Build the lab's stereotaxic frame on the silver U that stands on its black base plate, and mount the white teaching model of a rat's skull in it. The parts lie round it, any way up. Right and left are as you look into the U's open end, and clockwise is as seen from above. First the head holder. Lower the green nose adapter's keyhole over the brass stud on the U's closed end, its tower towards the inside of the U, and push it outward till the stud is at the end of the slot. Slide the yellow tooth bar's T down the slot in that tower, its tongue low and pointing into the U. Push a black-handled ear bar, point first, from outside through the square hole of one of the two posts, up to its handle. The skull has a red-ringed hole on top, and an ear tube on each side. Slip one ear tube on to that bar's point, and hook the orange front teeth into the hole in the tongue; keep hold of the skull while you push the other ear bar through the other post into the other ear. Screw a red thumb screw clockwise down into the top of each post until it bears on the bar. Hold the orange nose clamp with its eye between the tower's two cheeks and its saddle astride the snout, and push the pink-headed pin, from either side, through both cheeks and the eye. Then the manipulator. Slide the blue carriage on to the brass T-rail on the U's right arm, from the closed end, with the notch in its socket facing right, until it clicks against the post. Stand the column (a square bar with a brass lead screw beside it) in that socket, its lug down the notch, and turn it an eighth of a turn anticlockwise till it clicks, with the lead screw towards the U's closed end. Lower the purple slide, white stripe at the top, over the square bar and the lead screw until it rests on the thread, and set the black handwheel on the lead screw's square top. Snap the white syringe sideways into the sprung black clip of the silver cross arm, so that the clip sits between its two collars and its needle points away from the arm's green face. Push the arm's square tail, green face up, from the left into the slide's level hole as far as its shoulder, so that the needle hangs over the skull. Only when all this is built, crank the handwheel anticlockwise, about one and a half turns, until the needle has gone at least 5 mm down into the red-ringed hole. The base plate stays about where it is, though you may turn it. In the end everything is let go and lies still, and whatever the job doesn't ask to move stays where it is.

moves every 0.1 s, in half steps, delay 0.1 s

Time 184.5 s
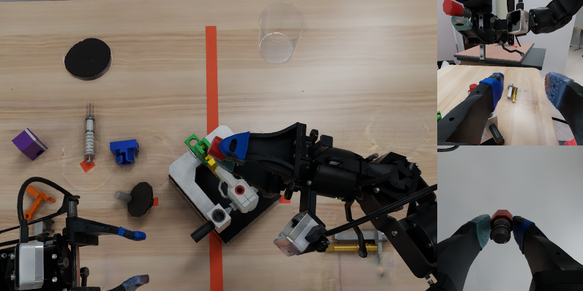C573 R496628287404474509527404505020e572631237 L481645262596475513514503401039e413618223

R484522457506480490490
R484520457506478490490
R480526447509472488490
R486520459504478490490
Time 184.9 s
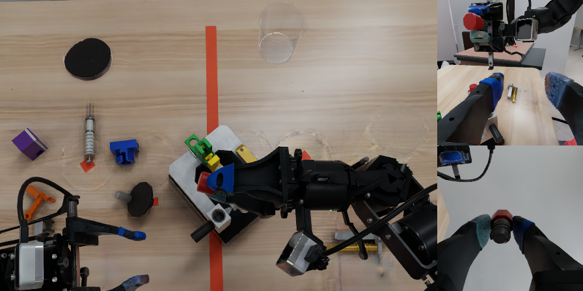C573 R493634277402482492517402504020e572630237 L481645262596475513514503401039e413618223

R484518465502480492490
R484522461504478490490
R484522461504478492490
R491510478502486496490
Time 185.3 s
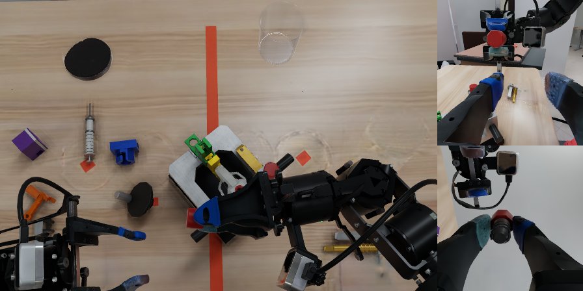C573 R490639269403489477510401504020e571631239 L481645262596475513514503401039e413618223

R491508484502490496490
R491512484502488494490
R489512481502488496490
R491508486502490496490
